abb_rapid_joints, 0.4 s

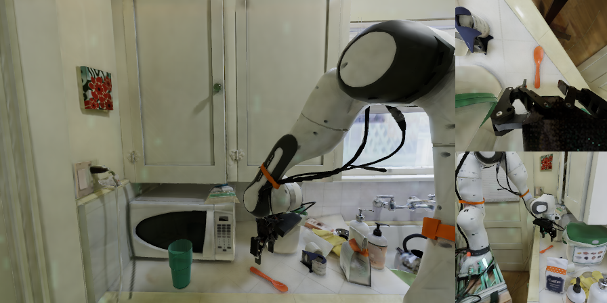R joints -15 6 7 -142 1 151 -23, 475 -62 88, 2 1 -100, -25 97 0, 82. Camera 14 372 552, 85 -51 -11, -52 -86 -1
MoveAbsJ [-15.0,6.0,7.4,-142.4,0.9,150.8,-23.0], vmax, fine, tool0;
g_MoveTo 82.1;

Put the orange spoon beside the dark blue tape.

MoveAbsJ [-15.1,6.5,7.3,-141.4,-0.3,149.0,-23.2], vmax, fine, tool0;
g_MoveTo 81.8;
